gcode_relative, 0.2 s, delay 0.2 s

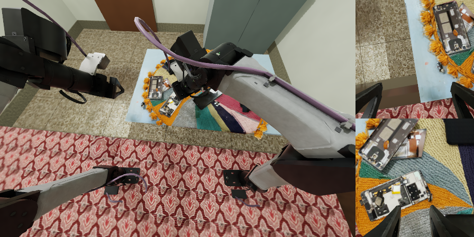R 362 7 95, 40 30 -87, 59 -81 -1, 35. L 333 278 147, 46 -12 -88, -23 -97 1, 86. Camera 88 7 459, 36 3 -93, 2 -100 -2

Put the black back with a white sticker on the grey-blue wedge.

T1 G91 G1 X4.6 Y-20.8 Z6.6 A0.2 B0.2 C-1.8 S43.6
T2 G91 G1 X7.7 Y-17.2 Z-2.4 A0.0 B-0.5 C-2.3 S86.2
